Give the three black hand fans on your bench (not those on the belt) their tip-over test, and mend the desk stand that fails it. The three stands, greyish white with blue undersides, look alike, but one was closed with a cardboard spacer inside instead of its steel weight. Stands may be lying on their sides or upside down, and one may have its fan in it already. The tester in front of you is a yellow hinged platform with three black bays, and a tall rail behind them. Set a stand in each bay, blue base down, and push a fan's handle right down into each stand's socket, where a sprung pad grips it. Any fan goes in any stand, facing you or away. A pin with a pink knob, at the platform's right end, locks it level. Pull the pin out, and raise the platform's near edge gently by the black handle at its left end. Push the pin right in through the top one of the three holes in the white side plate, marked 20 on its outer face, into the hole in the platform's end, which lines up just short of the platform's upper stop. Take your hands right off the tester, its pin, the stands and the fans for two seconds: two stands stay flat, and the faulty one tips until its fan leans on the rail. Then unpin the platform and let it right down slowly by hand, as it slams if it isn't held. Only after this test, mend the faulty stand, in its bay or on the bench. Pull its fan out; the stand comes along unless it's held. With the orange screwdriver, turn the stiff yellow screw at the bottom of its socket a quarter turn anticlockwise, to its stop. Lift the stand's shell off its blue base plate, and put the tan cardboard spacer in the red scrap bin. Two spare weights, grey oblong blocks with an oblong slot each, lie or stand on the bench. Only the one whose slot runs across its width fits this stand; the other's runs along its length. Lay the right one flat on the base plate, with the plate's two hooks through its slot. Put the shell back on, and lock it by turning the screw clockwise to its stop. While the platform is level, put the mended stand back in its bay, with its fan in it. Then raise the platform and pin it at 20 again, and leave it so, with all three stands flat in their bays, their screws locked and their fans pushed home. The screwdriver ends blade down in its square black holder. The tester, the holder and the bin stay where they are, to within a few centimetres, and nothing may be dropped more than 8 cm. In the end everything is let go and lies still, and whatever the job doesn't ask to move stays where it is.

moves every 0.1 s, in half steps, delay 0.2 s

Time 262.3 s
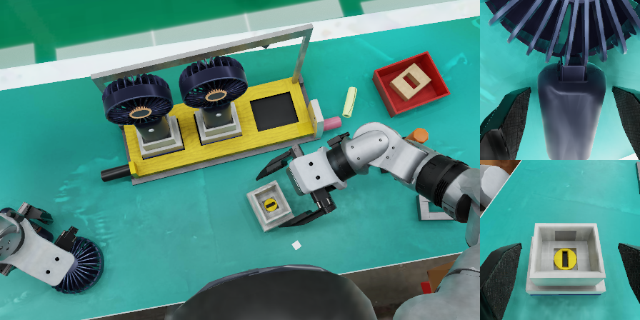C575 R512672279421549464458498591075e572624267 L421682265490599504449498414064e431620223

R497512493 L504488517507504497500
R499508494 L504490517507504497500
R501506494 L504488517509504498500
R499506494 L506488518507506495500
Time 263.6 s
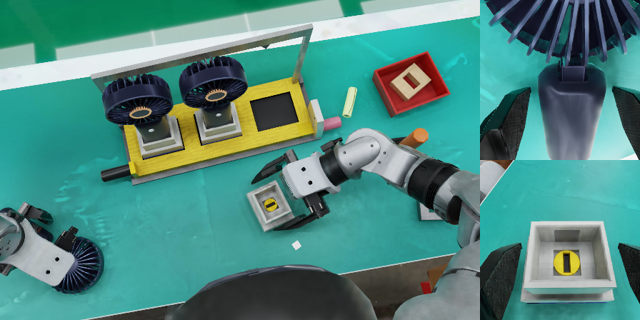C575 R510675278421550465459499591075e571626267 L421682265490599504449498414064e430620223

R499502496 L506488518507506497500
R499502496 L506488518509506498500
L506488518507506497500
L506488518507504497500
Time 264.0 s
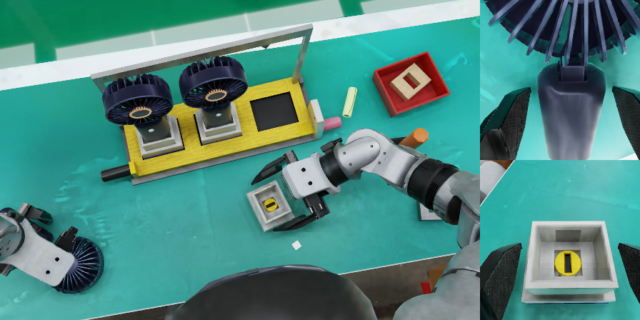C575 R510675278421550465459499591075e571626267 L421682265490599504449498414064e430620223

L506488518507504495500
L506490518509504496500
L506490520509504496500
L506488520509504496500
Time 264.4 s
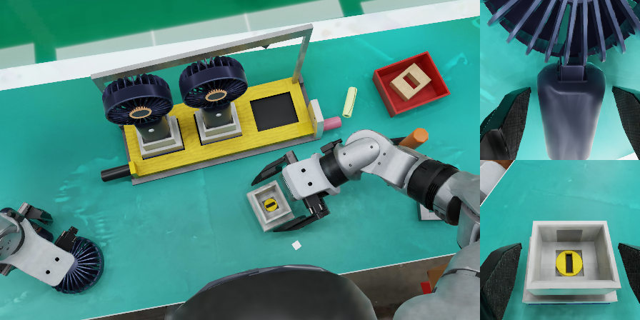C575 R510675278421550465459499591075e571626266 L421682265490599504449498414064e430620224

L506488518507506497500
L506488518507504497500
R500500500500500500460 L506488518507504497460
R500500500500500500460 L506488518509504498460
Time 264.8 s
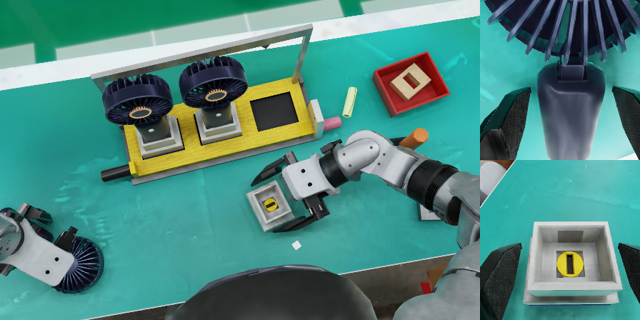C575 R510675277421550465459499591075e571626266 L421682265490599504449498414064e430620223

R500500500500500500460 L508488518509506496460
R500500500500498500460 L508488518507506495460
R500500500500498500460 L506490518507506495460
R500500502500500500460 L506490518507504497460
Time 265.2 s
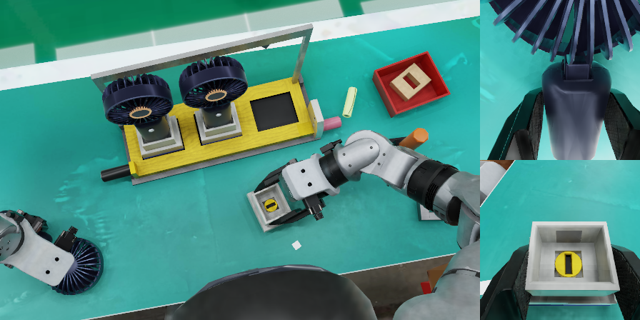C575 R510675277421550465459499591050e571626266 L421682265489599504449498414040e430620223

L506484520509504498490
L505478522509504498490
L505462522509506496490
L505450522509504496490
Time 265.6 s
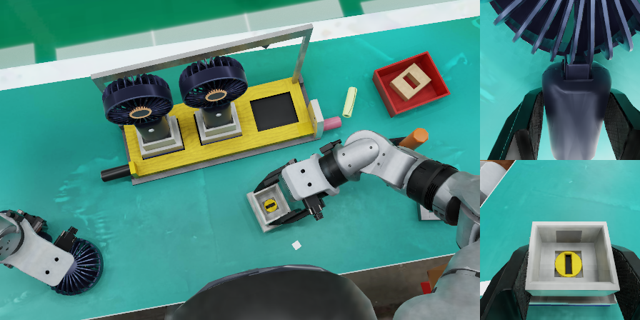C575 R510675277421550464458499591050e571626266 L421682265489599504449498414040e430619223

L507442522511506496490
L511442523509506496490
L542444525512492474490
L576450529515480452490
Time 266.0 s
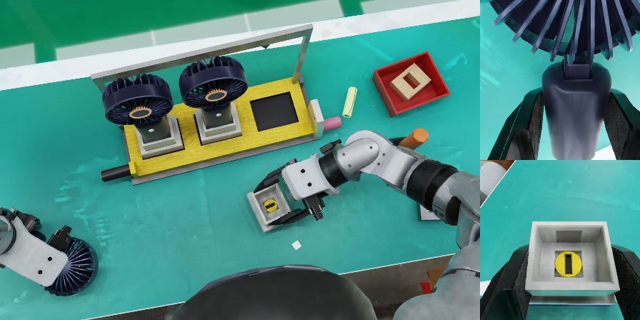C575 R510675277421550464458499591050e571626266 L421677265489599504449497414040e430616223

L621450535515472430490
L649444541513472421490
L668436545513472415490
L673432544511474412490
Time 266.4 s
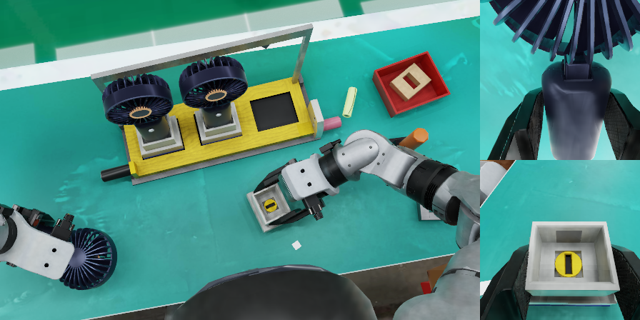C575 R510675277421550464458499591050e571626267 L433671266514599505463510408040e429615221

L669428541509476412490
L665424542509478414490
L663420540507478413490
L660416537504478415490
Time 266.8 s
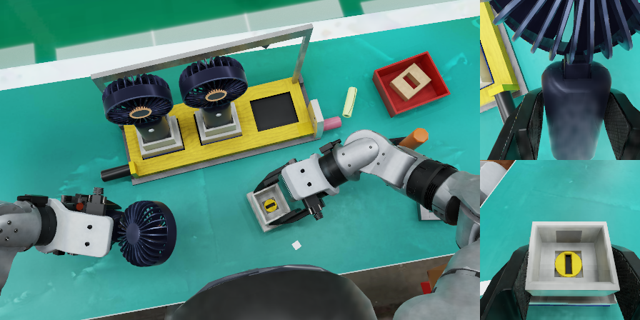C575 R510675277421550464458499591050e571626267 L462664271558581512490521403040e431621220

L656412536502476415490
L652410533499474412490
L645414530495472413490
L635416528492472414490
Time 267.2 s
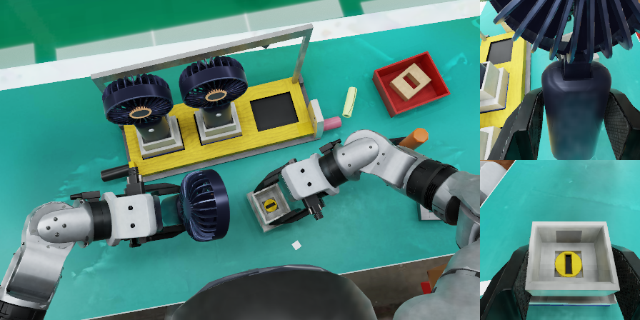C575 R510675277421550464458499591050e571626267 L489654276587544522516515403040e437632221

L602434522491474428490
L571448520491474439490
L534472514498484463490
L514486511507490479490
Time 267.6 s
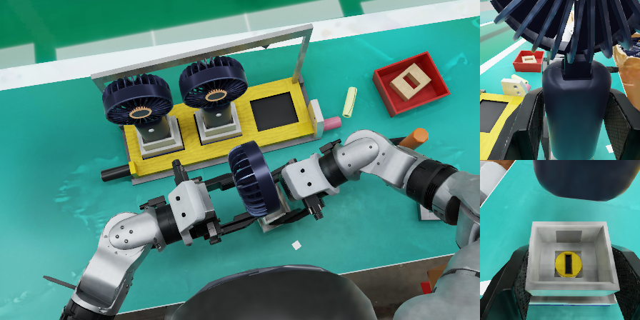C575 R510675277421550464458499591050e571626267 L511646279593505535536493407040e449644221

L500490508510496492490
L501486506512496492490
L501480506514498493490
L500480508514496493490
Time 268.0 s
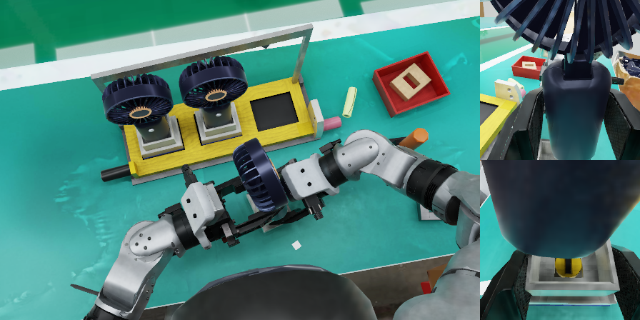C575 R510675277421550464458499591050e571626267 L514648280592498540539484409040e454647219

L500474508513498495490
L500472508511496494490
L503470507512498492490
L502468509514498493490
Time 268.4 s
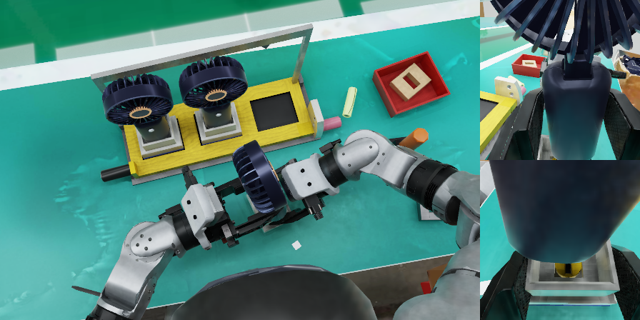C575 R510675277421550464458499591050e571626267 L514650280592498540539485409040e454647219

L500468508514498493490
L500468508514496493490
L500468508514496493490
L500468508514496493490
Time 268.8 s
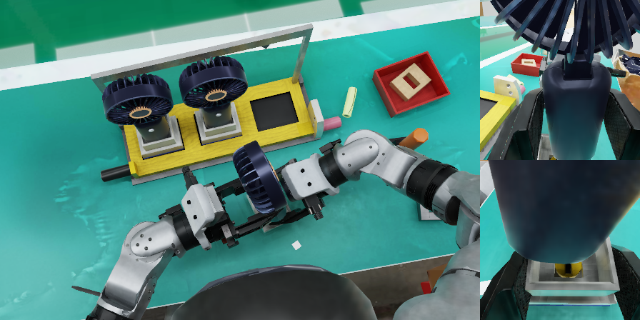C575 R510675277421550464458499591050e571626267 L514650280592499540539484409040e454647219

L500468508511496494490
L500468508511496494490
L502468509512496492490
L500466508514498493490
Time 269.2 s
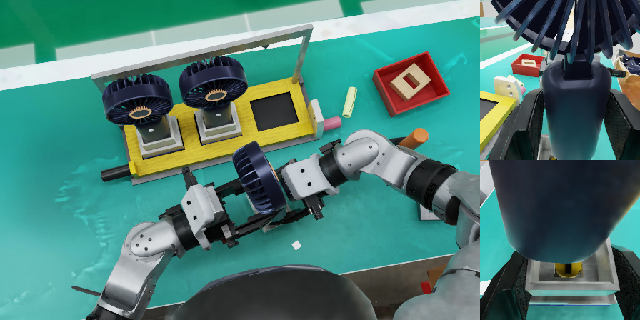C575 R510675277421550464458499591050e571626267 L514650280592499540539485409040e454647219

L500468508514498493490
L500468508512496492490
L500468508512496492490
L500466508514496493490
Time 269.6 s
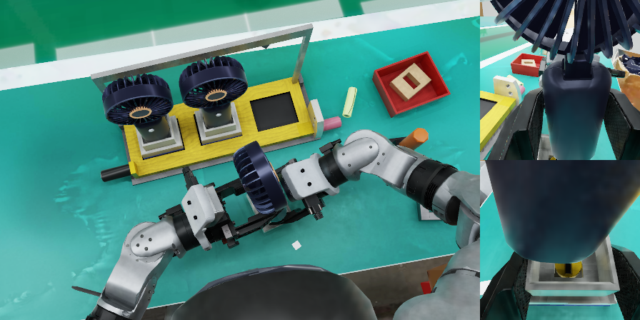C575 R510675277421550464458499591050e571626267 L514650280592499540539485409040e454647219

L502466509514496493490
L502466509514496493490
L501464513523496491490
L503462515531496488490
L503464513529496490490
L500468510522496493490
L501468506516498493490
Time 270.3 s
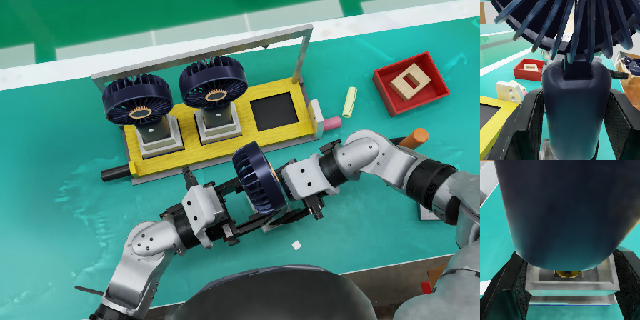C575 R510675277421550464458499591050e571626267 L514649281591495540540489409040e455648219

L501468506514498493490
L501468506514498493490
L500468508514496493490
L500468508514496493490
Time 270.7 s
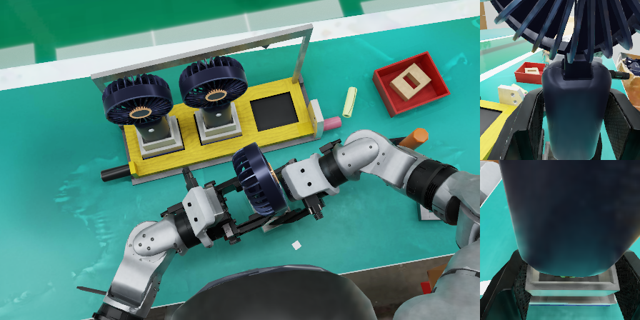C575 R510675277421550464458499591050e571626267 L514649281591494540539491409040e456648219

L500468508513496495490
L500468508511496494490
L500468508512498492490
L501466506514498493490
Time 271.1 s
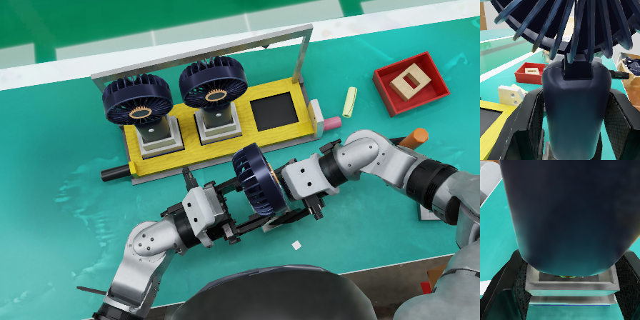C575 R510675277421550464458499591050e571626267 L514649281591494540539491409040e456648219

L500466508514496493490
L500466508514496493490
L473452502514496493490
L444438496514498493490
L413418487514498491490
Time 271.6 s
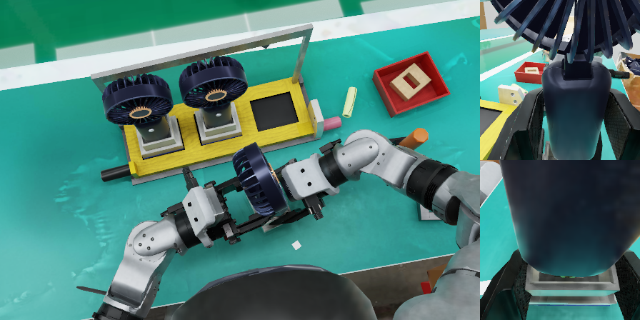C575 R510675277421550464458499591050e571626267 L514649281591494540540491409040e455647218

L397406486515498489490
L408410488514496491490
L428416494516496491490
L461436500516496491490
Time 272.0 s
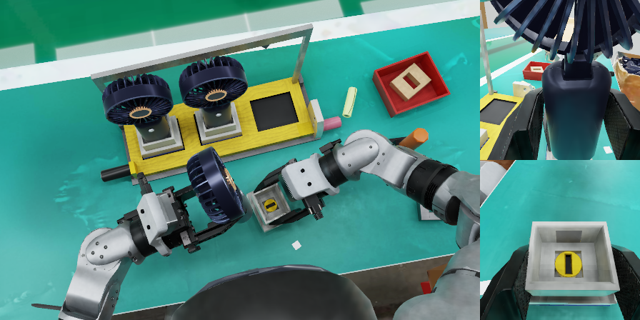C575 R510675277421550464458499591050e571626267 L500643277592495540539491408040e447642214

L481452504514496493490
R498490502502500502490 L495464505513496495490
R493480503503500505490 L495470505513496495490
R491468502 L494472507513496495490
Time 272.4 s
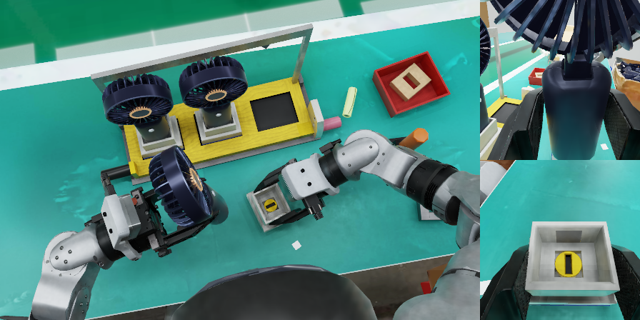C575 R510675278421550464458499591050e571626267 L493637276591493540539491409040e443638212

R488456499500498508490 L496472507513496495490
R488452499501498506490 L496472507513496495490
R488454497501498506490 L496472507513496495490
R488462510498522508490 L496472507513496495490
